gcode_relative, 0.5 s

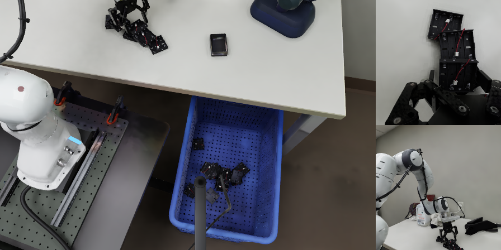R 491 -79 28, -22 -34 -91, -83 56 -1, 78. Camera -152 -481 831, 37 12 -92, 30 -95 0

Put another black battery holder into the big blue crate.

G91 G1 X-0.1 Y-0.4 Z0.4 A0.0 B-0.2 C0.0 S38.3
